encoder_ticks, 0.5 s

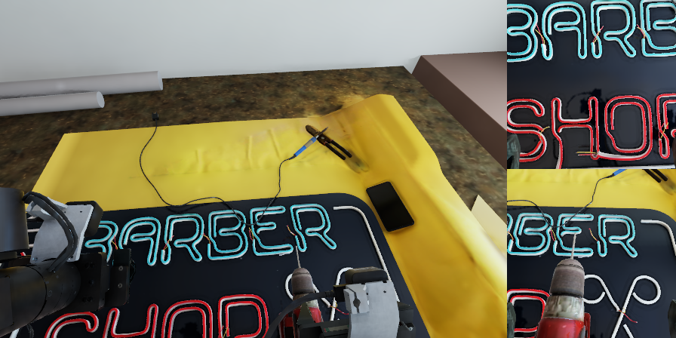R joints 66 61 71 -71 48 51, 201 -83 290, 81 0 -58, 2 -100 2, 98. L joints 12 77 99 -84 5 12, 275 272 311, 48 0 -88, -2 -100 -2, 98. Camera 115 49 706, 65 -7 -76, -10 -99 0
2803,2747,2860,1244,2598,2633,98,2181,2925,3174,1091,2110,2184,98

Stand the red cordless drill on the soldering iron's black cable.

2900,2816,2836,1221,2720,2813,98,2181,2925,3174,1091,2110,2184,98
